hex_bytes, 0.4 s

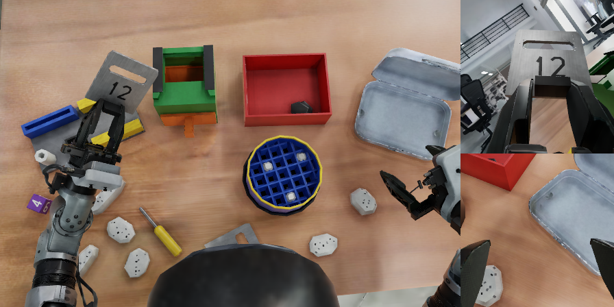R 281 598 139, -38 60 71, 89 2 46, 82. L -177 545 209, 39 -32 86, 77 63 -12, 26. Camera 689, 0 97 25, 100 0 0

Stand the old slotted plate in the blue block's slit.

8008008008008008000007767337F863A86BB0EFFF
